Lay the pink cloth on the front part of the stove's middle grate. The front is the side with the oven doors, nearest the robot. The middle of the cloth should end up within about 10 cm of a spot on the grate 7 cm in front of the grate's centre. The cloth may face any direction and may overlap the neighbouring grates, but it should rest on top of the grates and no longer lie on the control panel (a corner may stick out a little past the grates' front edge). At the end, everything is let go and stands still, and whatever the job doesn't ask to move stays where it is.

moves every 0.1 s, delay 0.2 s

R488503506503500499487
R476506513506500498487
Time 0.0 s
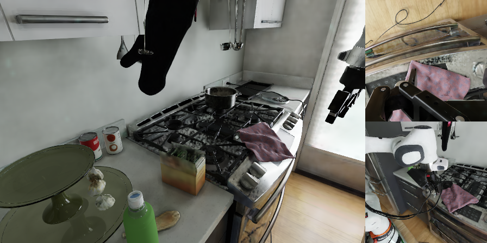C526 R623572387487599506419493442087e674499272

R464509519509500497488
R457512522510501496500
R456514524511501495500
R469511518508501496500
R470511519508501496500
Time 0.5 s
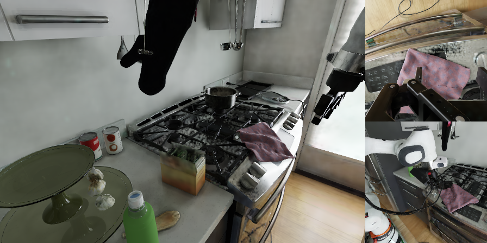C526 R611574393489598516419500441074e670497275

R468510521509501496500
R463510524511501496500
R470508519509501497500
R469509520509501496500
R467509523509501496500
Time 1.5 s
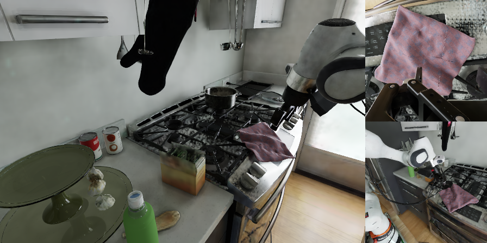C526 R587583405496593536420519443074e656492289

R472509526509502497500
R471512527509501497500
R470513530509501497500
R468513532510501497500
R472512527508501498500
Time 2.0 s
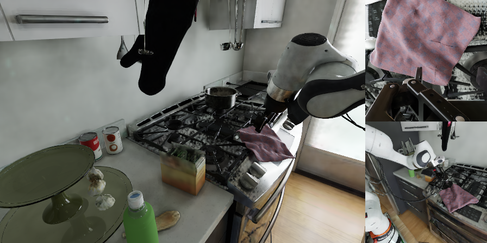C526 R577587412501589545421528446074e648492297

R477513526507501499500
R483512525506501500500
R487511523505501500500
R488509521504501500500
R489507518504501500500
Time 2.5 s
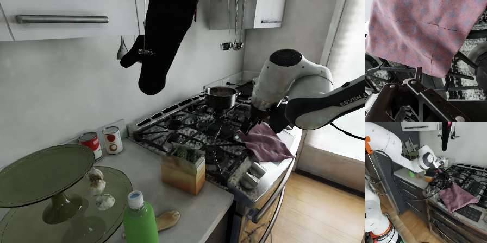C526 R569594419503585553421535449074e641493307

R490505515504500500500
R491504513503500500500
R492504512
R493503512503500500500
R493503512503500500500
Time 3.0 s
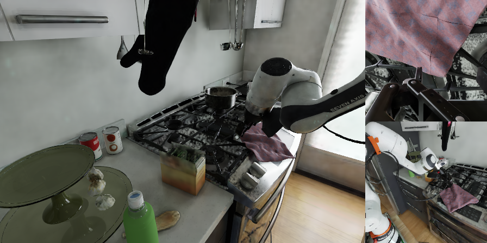C526 R566598423505583555422537450074e638494312

R494501510
R495500508
R496498507
R497497506
R497496505
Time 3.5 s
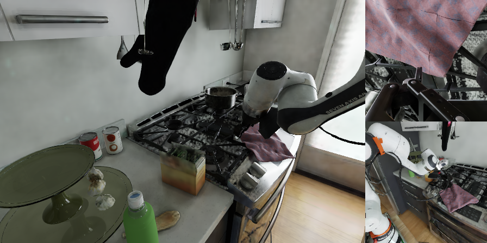C526 R565599425505583556422538450074e636495315

R497496505
R498497504
R499499503
hold
hold
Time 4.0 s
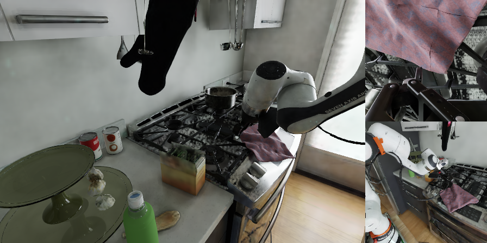C526 R565598426505582557422539451074e636495315

hold
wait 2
R503509505
R505518509500499499500
R505517509
R504520511
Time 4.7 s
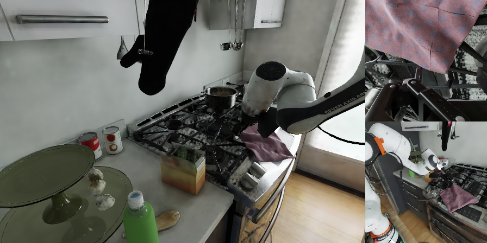C526 R565600427505582558422539451074e636495317

R503518512500499499500
R502517513
R502513511
R501511510
R501509509
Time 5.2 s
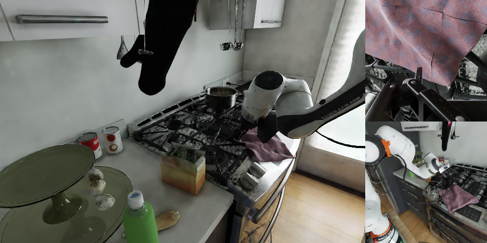C526 R566607430505582557423540450074e634497321

R501508508
R502508508
R502508508
R502508508
R502506506
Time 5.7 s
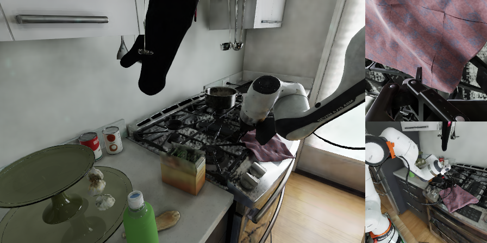C526 R566610432505582557423540450074e633498325

R501504505500499500460
R501501503500499500460
R502500502500499500460
R502500502500500500460
R502500502500500500460
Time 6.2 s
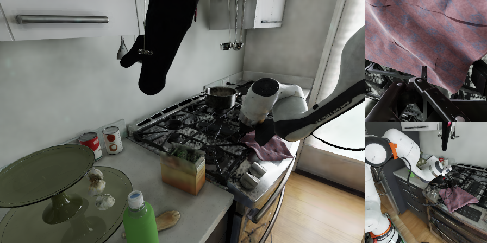C526 R566612434504582557423539450053e632499326

R502500501500500500460
R502501500500499499462
R501501499500499499464
R500501498500499499464
R500501498500499499464
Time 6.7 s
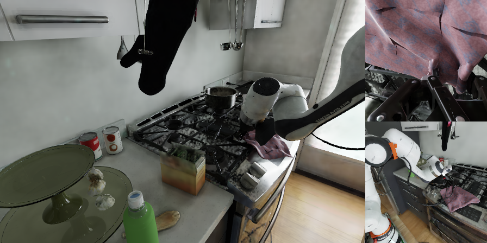C526 R567611435504582558423539450036e632499327

R500501498
hold
hold
hold
hold
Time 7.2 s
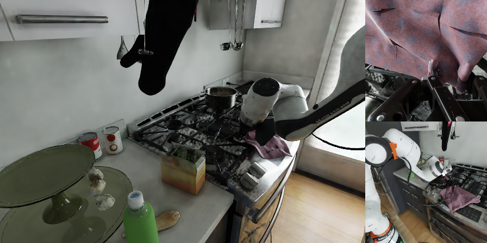C526 R567611435504581558424540449035e632499327

hold
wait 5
R499493501
R498486503
R492479511
R487471519500501501490
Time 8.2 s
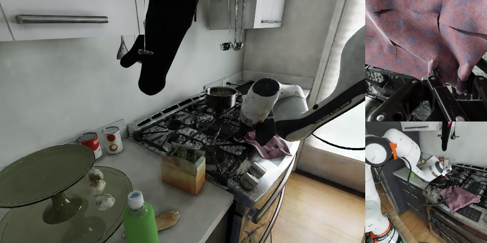C526 R567611435504582558424540449035e632499327

R480470530
R476473537501502501490
R476482533
R472491536
R469496540
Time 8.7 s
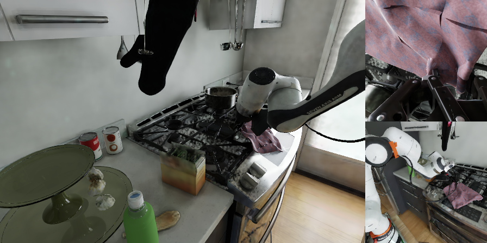C526 R562602443503580559424540449035e631500329

R472497537
R469499540499501501490
R468501542
R471501537
R469503539499502502490
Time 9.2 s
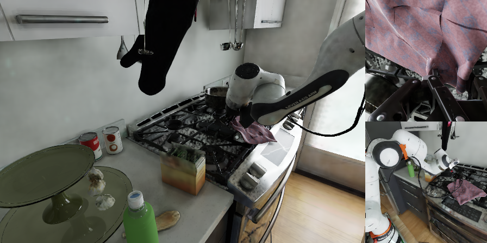C526 R554601454503580560424540449035e626506337

R467505541
R471505537
R470509538
R470510537
R471511535499502502490
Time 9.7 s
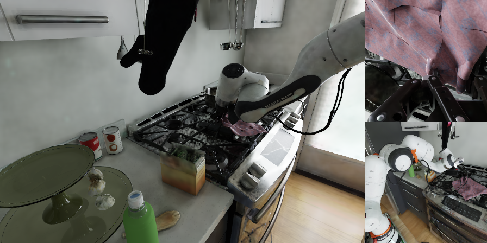C526 R546603464502580560423540450035e620514345

R477507527
R481508523
R485507520
R486506518
R487505516
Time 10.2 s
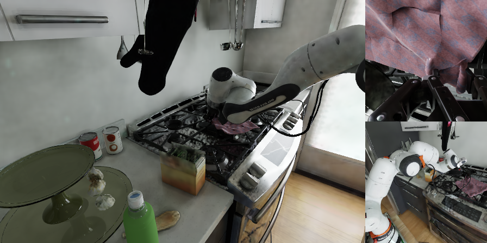C526 R538608473501580561423539450034e615524352

R489505515
R490505513
R491505513
R491506512
R491506511
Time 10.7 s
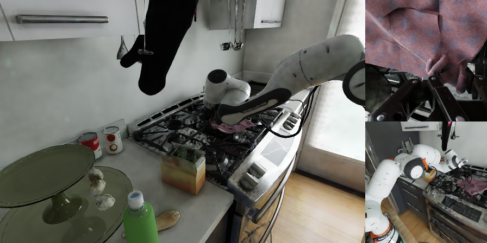C526 R535610477502579561423540450034e612529355

R492506509
R493505507
R494504505
R495504504499501502490
R496504504499501502490
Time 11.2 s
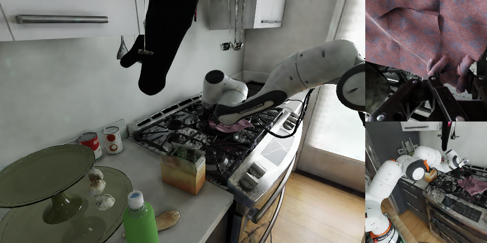C526 R533610478502579561423540450034e611532356

R496503504
R496503503
R497502502
R497501502
R497501501
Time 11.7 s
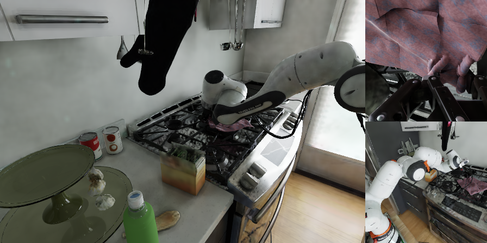C526 R533611479502580560423539450034e611533356

R498501501
hold
hold
R501500500499501500527
R502499500500501500527
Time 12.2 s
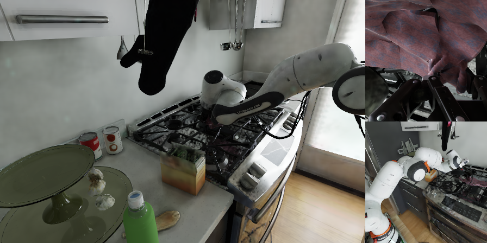C526 R532611479501580560422539450034e610534357

R502499500500500500527
R503499499500500500520
R504499500500500500512
R504498500
R503498500
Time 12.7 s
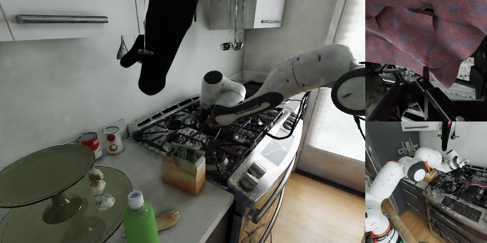C526 R531612479501580560422538450061e610534357

R502498499
R501498499
R501498499
R501498499
R501498498
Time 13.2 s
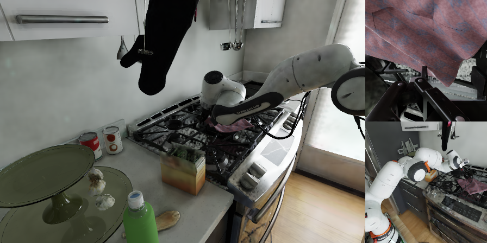C526 R532612480501580560422538451061e610534357

R500498498
R501488490497499500500
R502477481495498500500
R510462469491497500500
R518451459488497499500
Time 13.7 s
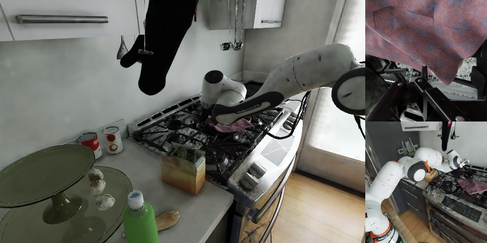C526 R532610479500581559422537450061e612532356

R530446453486497499500
R538445450485496498500
R545450450485496498500
R550454451485495498500
R553458453486495498500
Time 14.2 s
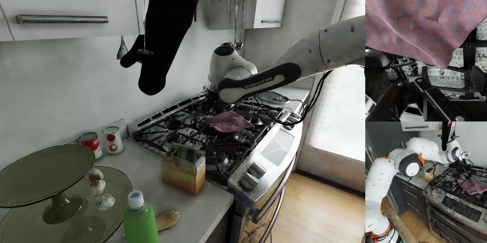C526 R537592468496588548424528442061e619519350

R555460455486495498500
R541474466490497498500
R525486477494498498500
R510498486496499499500
R502504492
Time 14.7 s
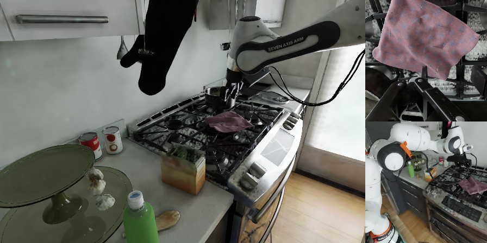C526 R555575455494594533427519434061e630506339

R501504496
R501502498
hold
hold
hold
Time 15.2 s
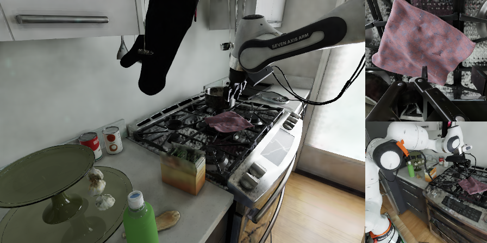C526 R556577453495595531428518433061e631504337

R499498501
R499498502
R499498502
R499498502
R499499502
hold
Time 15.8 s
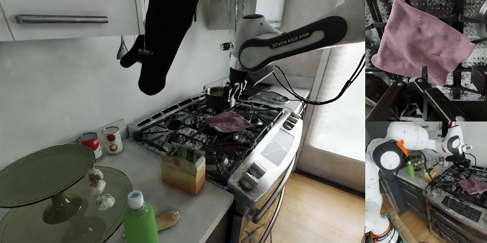C526 R556576452495595531428518433061e631504337

hold
R499502501
R499502501
R499502501
hold
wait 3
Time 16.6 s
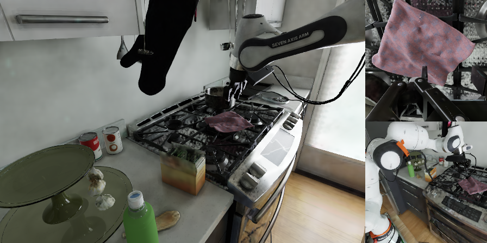C526 R556576453495595531428518433061e631504337

hold
hold
hold
hold
hold
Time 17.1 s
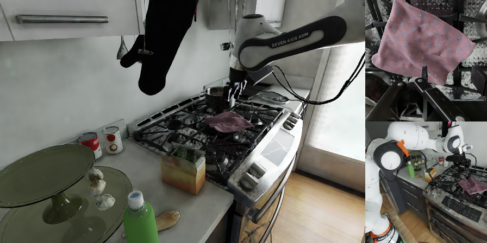C526 R556576453495595531428517433061e631504337

hold
hold
hold
hold
hold
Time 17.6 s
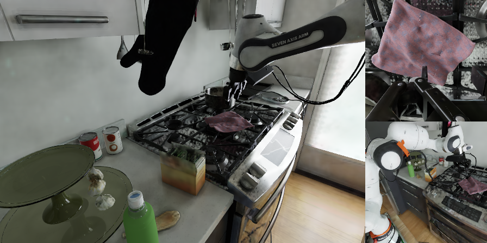C526 R556576453495595531428517433061e631504337

hold
hold
hold
hold
hold
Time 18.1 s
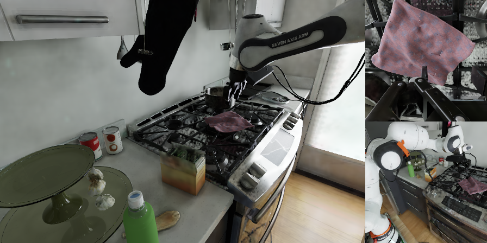C526 R556576453495595531428517433061e631504337

done
